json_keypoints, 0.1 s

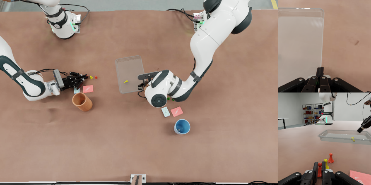R 378 -336 22, -45 88 -18, 89 45 0, 11. L 426 60 30, -60 -13 -79, -21 98 0, 2. Camera 866 32 1037, -35 -2 -94, 0 100 -2
{"right": {"points": [431.3, -440.8, 43.2, 363.6, -342.8, 21.6, 391.7, -328.5, 21.6]}, "left": {"points": [498.2, 75.8, 124.5, 423.8, 71.2, 29.8, 428.5, 49.4, 29.9]}}

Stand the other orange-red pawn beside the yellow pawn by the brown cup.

{"right": {"points": [430.4, -442.1, 44.7, 367.6, -341.7, 22.6, 385.5, -332.5, 22.6]}, "left": {"points": [498.2, 76.0, 124.3, 423.9, 70.2, 29.8, 428.1, 50.6, 29.8]}}
